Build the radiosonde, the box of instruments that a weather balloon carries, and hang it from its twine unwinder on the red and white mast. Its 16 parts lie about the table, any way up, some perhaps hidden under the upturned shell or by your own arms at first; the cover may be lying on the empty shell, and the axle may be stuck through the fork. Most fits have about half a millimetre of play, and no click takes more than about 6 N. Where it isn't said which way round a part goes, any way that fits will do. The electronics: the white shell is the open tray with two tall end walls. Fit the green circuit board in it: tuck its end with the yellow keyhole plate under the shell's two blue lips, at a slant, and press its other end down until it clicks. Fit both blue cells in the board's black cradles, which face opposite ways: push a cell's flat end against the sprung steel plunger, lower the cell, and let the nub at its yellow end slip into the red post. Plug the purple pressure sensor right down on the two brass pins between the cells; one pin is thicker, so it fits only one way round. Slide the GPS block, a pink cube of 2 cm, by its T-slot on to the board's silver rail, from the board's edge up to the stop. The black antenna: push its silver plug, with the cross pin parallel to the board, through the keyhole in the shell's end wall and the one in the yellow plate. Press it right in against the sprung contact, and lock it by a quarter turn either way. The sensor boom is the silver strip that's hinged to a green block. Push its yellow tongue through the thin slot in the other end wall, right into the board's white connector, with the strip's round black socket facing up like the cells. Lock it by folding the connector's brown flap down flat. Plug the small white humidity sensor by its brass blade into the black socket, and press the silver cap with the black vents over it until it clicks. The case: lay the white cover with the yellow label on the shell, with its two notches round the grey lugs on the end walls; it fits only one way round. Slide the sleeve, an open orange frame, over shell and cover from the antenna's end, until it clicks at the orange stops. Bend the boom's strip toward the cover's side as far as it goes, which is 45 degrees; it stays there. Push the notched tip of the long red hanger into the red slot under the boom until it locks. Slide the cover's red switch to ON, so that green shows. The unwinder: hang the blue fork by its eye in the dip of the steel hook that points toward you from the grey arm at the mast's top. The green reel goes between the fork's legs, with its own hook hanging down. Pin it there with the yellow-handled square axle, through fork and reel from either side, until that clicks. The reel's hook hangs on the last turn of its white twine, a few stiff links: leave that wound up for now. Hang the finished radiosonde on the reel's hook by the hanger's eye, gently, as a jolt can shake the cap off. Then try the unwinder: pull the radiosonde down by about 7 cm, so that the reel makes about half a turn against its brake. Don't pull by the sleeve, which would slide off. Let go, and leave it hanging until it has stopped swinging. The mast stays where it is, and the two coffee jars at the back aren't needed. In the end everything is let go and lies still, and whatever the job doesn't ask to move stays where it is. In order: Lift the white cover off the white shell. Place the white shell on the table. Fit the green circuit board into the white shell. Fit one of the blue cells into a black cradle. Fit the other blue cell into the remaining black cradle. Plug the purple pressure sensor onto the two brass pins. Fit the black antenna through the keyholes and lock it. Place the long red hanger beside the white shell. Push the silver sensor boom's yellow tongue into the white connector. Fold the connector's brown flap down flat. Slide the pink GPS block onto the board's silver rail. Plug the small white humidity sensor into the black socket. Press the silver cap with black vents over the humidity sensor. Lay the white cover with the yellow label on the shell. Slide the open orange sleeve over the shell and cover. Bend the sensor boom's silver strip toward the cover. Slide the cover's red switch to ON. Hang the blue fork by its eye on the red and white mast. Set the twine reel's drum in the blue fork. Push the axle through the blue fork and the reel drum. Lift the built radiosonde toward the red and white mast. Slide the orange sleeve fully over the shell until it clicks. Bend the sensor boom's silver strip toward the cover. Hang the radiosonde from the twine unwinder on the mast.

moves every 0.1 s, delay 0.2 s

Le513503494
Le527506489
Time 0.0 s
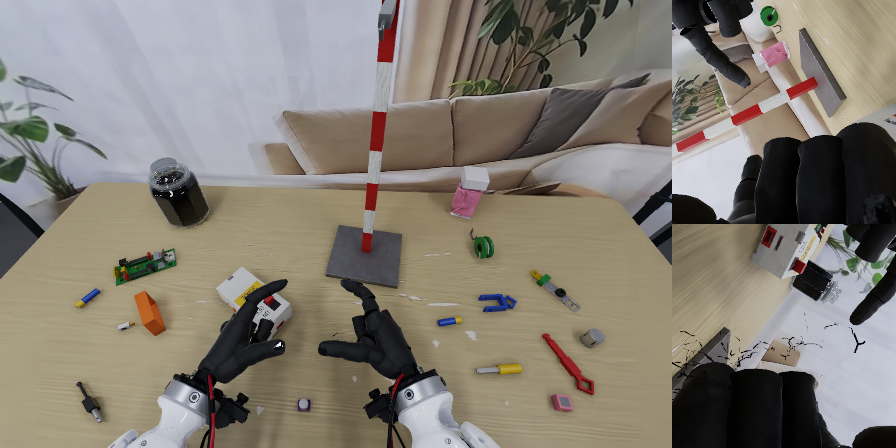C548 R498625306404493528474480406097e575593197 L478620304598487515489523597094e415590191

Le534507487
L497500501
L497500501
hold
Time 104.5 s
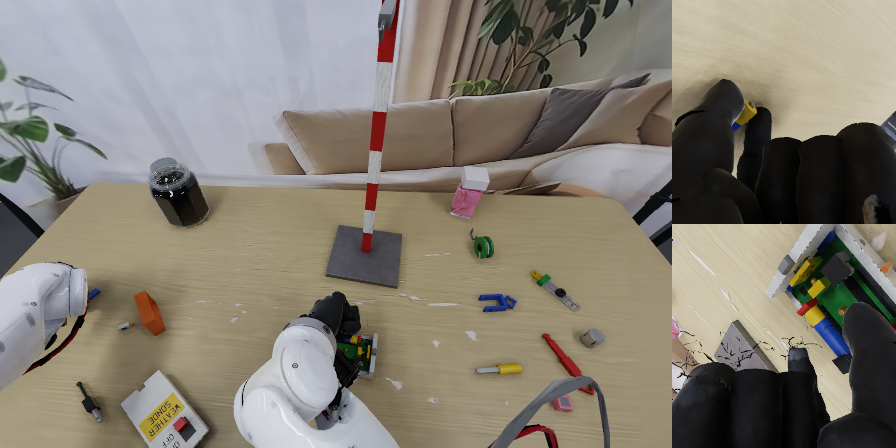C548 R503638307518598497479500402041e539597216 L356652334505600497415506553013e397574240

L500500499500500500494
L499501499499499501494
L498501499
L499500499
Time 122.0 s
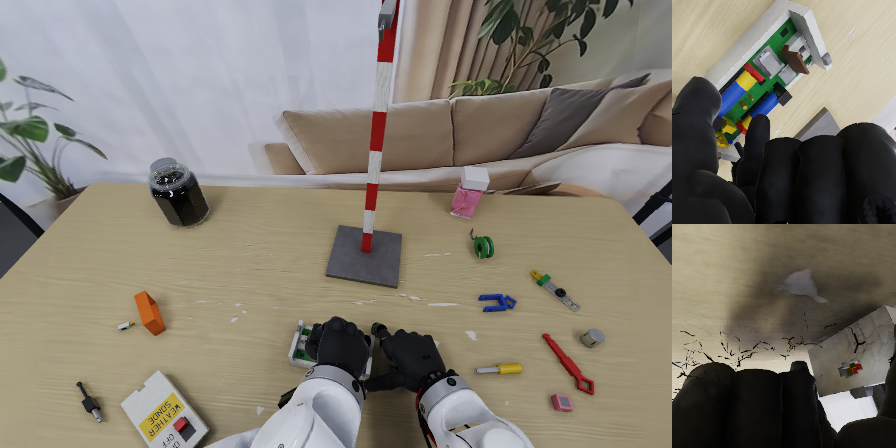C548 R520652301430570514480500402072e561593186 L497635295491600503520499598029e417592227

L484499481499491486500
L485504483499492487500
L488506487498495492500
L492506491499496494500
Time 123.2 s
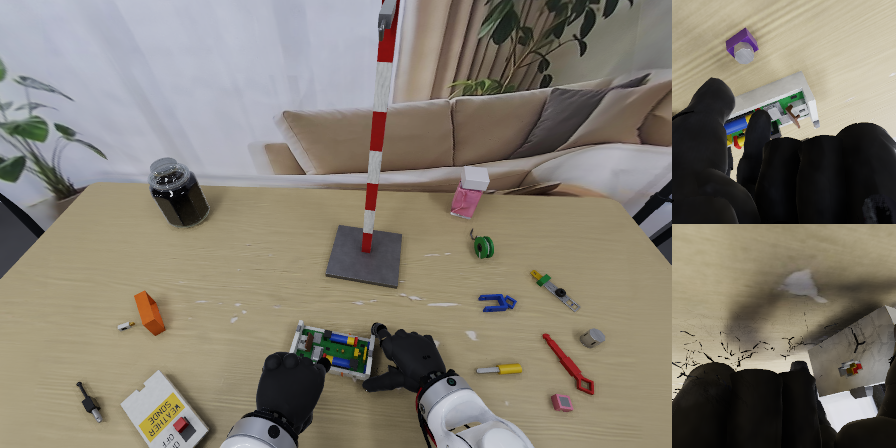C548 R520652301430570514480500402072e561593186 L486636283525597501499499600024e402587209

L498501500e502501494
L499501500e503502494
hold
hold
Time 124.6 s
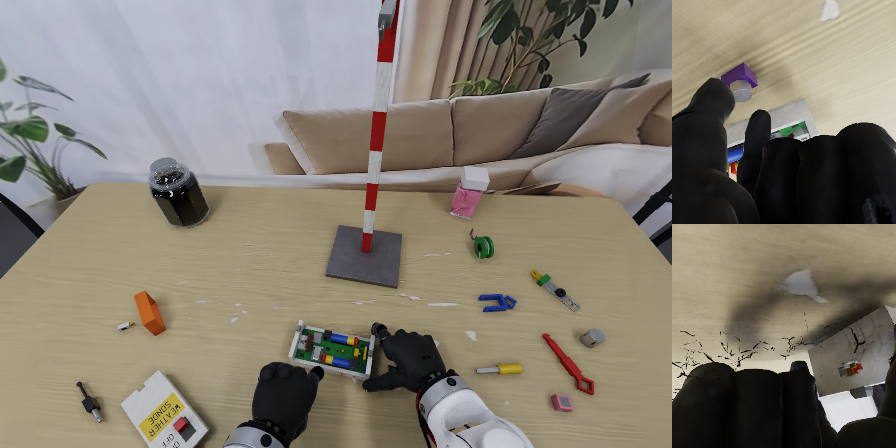C548 R520652301430570514480500402072e561593186 L484645283526596502499498600024e402586206

L502506499500501500493
L504507499499500500493
L505507499
L503504500500500500485
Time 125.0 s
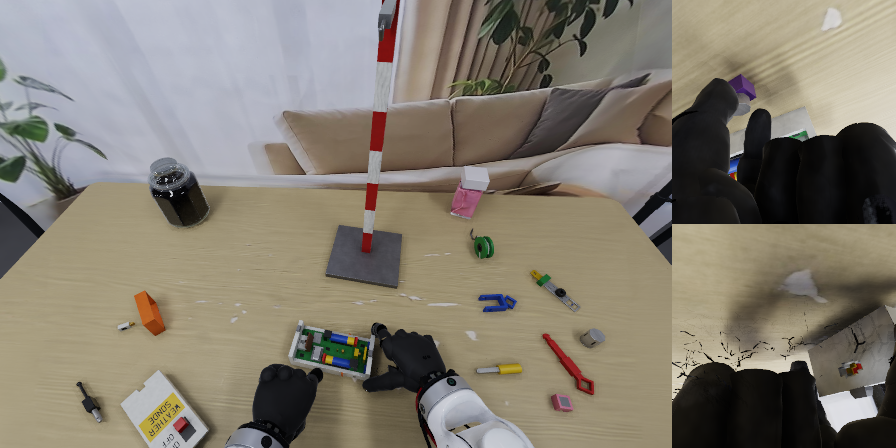C548 R520652301430570514480500402072e561593186 L483648283525597502500498600019e402587206

L501501500500501500485
L500500500500500500493
L500500500500500500493e502501496
L500500500500500500493
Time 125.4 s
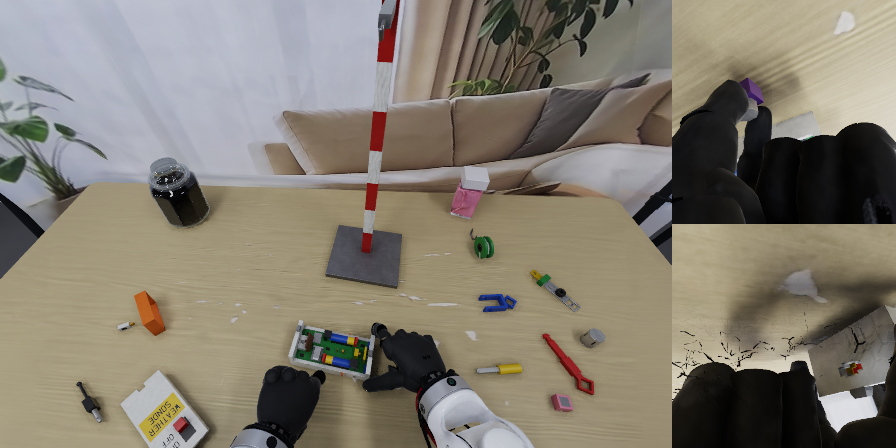C548 R520652301430570514480500402071e561593186 L484649283525597502500498600012e403587206

hold
hold
hold
hold
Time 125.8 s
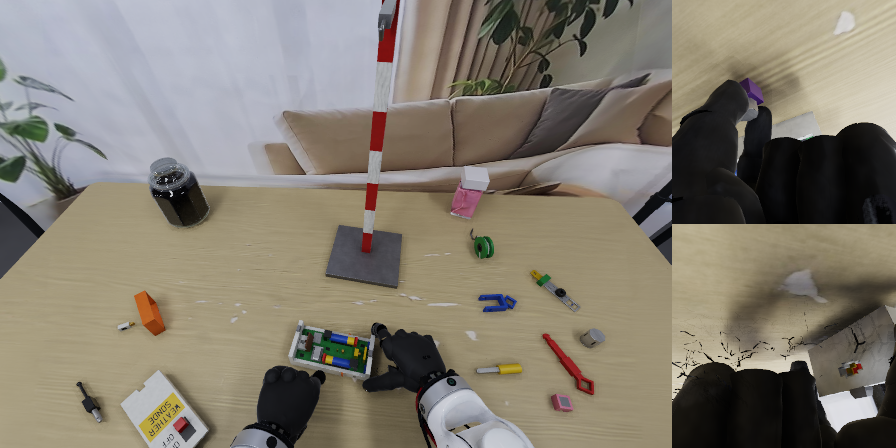C548 R520652301430570514480500402071e561593186 L484649283525597502500498600012e404588205

R501500500500500500521
R501501500500500500521
R503503500500500500517
R505504500
R509497499
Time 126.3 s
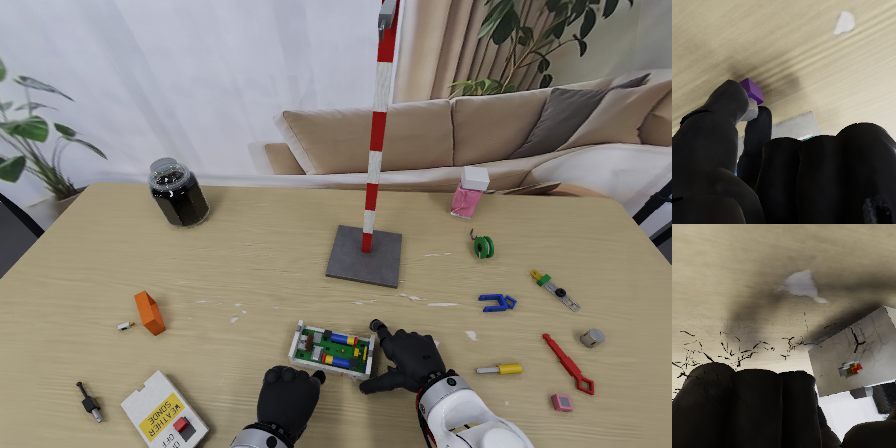C548 R520652301430570514480500402084e562593186 L484649283525597502500498600012e404588205

R512490499
R515481498
R517476497
R512484499
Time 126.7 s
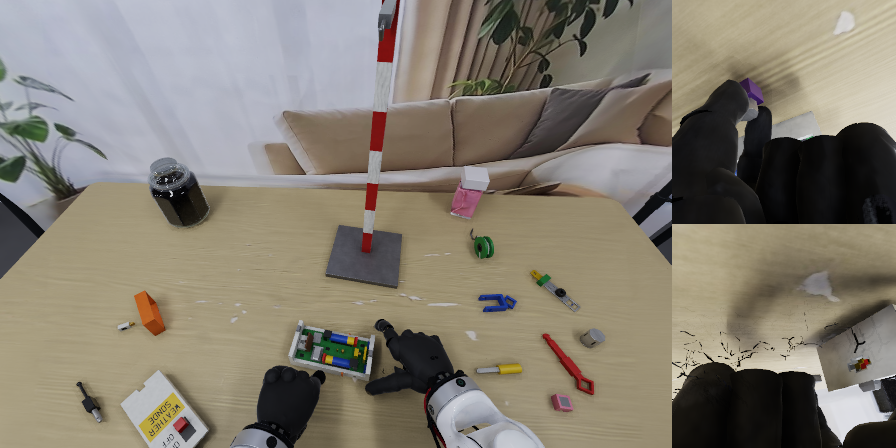C548 R523650301430570514480499402085e563593185 L484649283525597502500498600012e404588205

R505494500
hold
hold
hold
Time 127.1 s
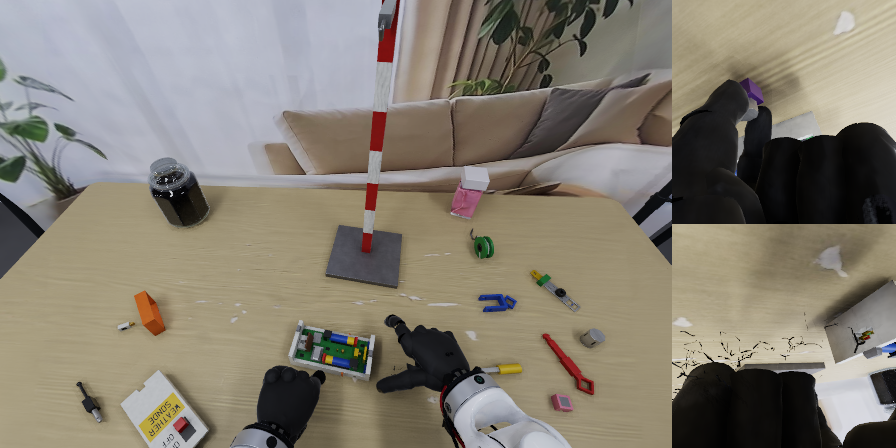C548 R527645300430570514480500402085e565592183 L484649283525597502500498600012e404588205

R497491501501499502483 L500485500
R495483503501499503483 L500470500
R494478505501500504493 L500463505498501493493
R493477505501500504500 L500465510496501487493
R493477505501500505500 L497471515496500484493
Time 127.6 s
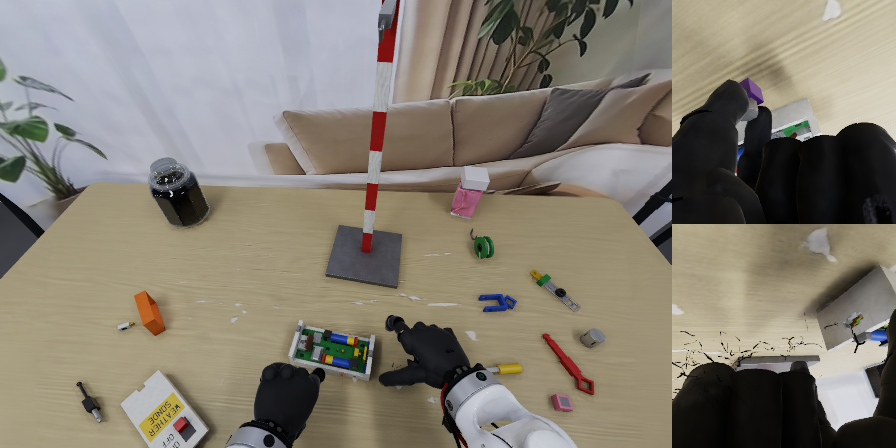C548 R525641301428568514481500402070e565591183 L485643282527596500500500600012e402586205

R493478505502500505500 L498477516495501483493
R493478506502500505500 L496482516494501483493
R492478505501500505500 L496481516495500482493
R492477506502500505500 L496482516494500482493
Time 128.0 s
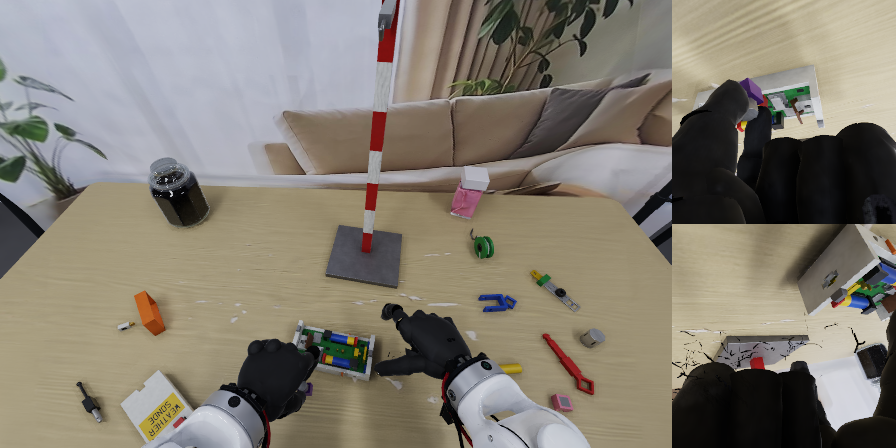C548 R523633302424563515481499402070e564592183 L485632287549587491503509600012e396582205

R491477507502500505500 L496484515494500483493
R491477507502500505500 L495483517494500483493
R491477507502501506500 L496484515494501482493
R491478507501501506500 L495484516494500483493
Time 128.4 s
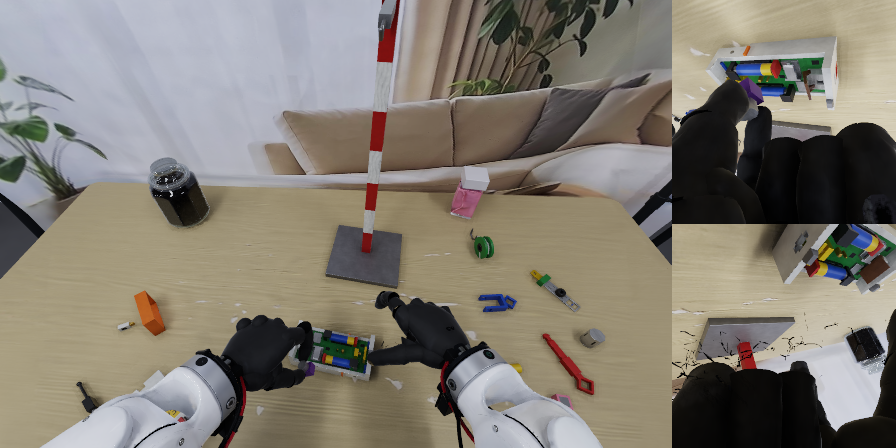C548 R519624304419557515481499402070e562592183 L486625292570569482508517598012e394581205

R491478507501500506500e499503506 L496484516493500483493
R490478508502500507500e499503507 L498483517494500482493
R489479507502500507500 L497483517494500482493
R488480507502500507500 L497484516493501482493
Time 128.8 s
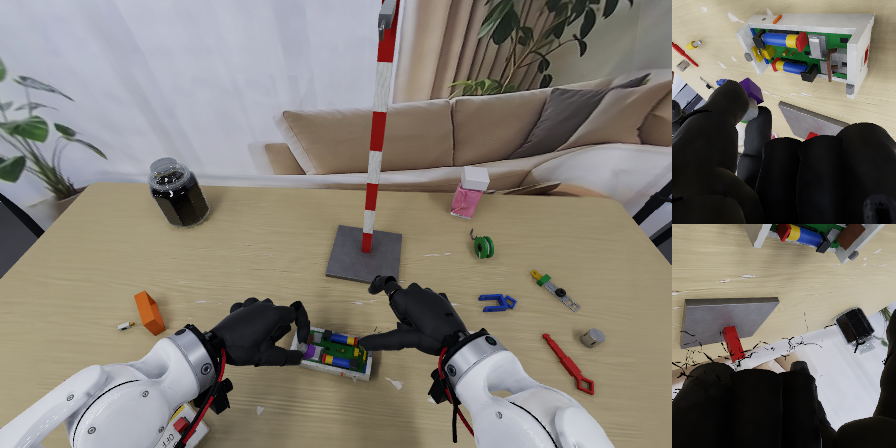C548 R515616306415549516481499402070e560593185 L485618297585546475515524596012e395581206

R487480507502500507500 L497484516494501482493
R487481507502500507500 L498484517494500482493
R487482508502499508500 L498484516493500482493
R487484508502499508500 L498483516493501482493
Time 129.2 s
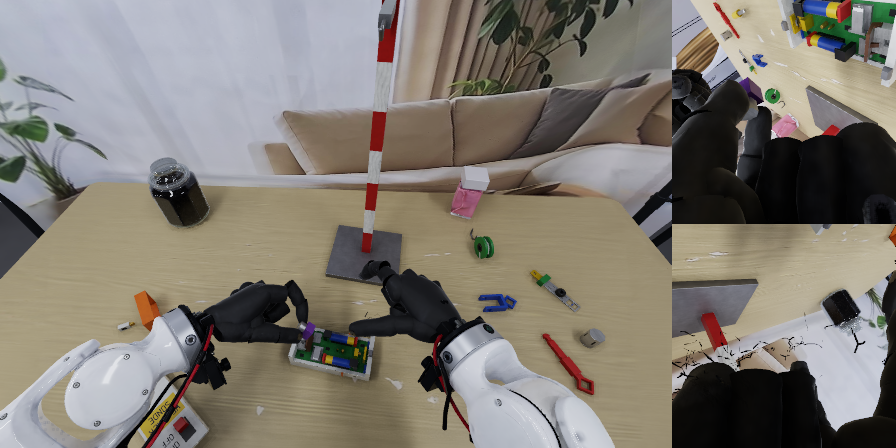C548 R511609308410540517481499402070e558594187 L485611302594519470524528593012e398584209

R487488508502500508500 L498483516494501482493
R491493505501500505500 L499490511497500490493
R496497502 L499498505
hold
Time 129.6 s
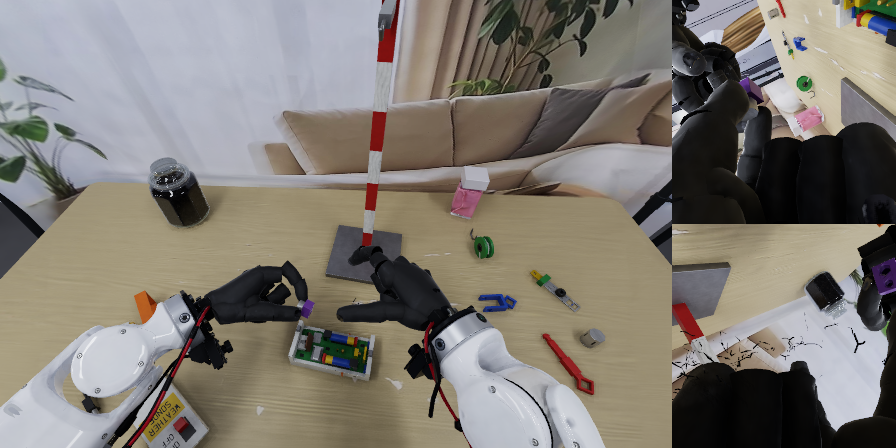C548 R506603311406530518481499402070e555595189 L485604307595493468533529590012e402587213

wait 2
L497506496505503505493
L495512492510506510493
L494516490512507512493
L495516489512507512493
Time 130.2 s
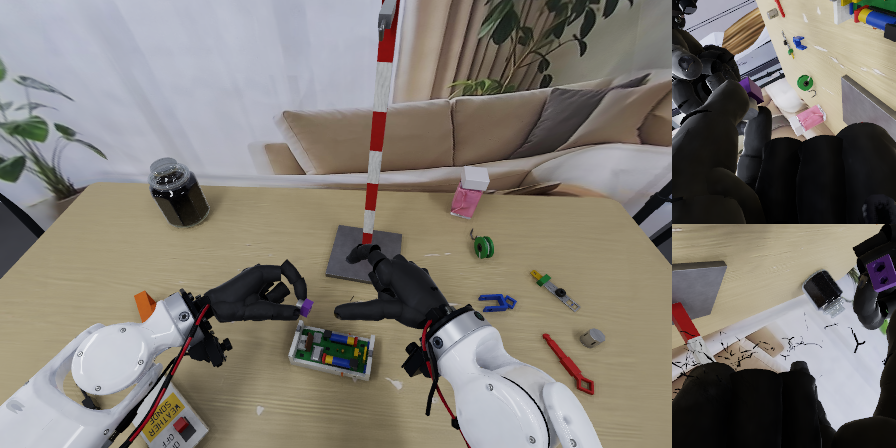C548 R506603311406529517481499402070e554595190 L484606307594498465534526590012e402587213

L494516489512507512493
L494515489513508512493
L495515489513508512493
L495515489512507512493
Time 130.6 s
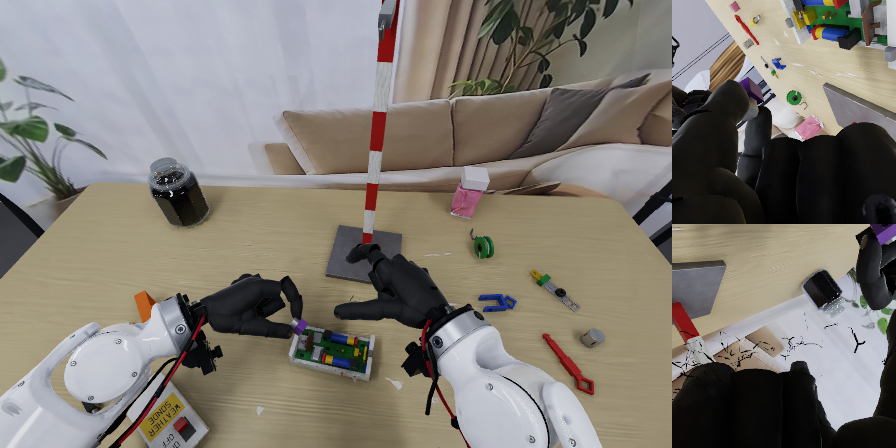C548 R506603311406529517481499402070e554595190 L482612303588521458540516590012e399584214

L495515488512507511493
L495515487512508511493
L495516487512508512493
L495515488512508512493
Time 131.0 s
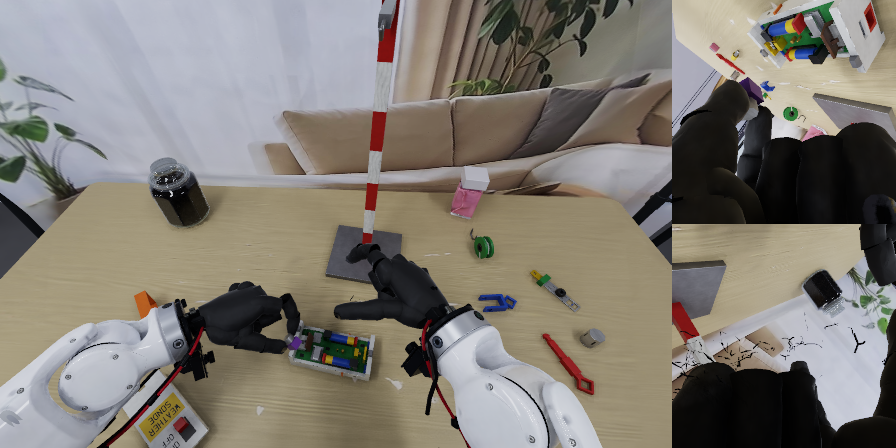C548 R506603311406529518481499402070e554595190 L479619299578544455547506588012e396582213

L495515487512508511493
L495515487512507511493
L496515486512507512493
L496515486512508512493
